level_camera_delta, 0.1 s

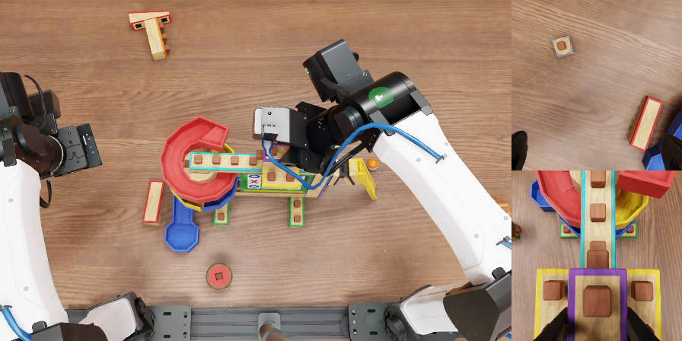R 58 670 245, -48 88 1, 2 0 100, 31. L -306 689 243, -8 95 29, 95 -1 31, 83. Camera 910, 2 95 31, 100 -2 0

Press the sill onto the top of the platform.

R510526498496501490469 L500500500500500500501
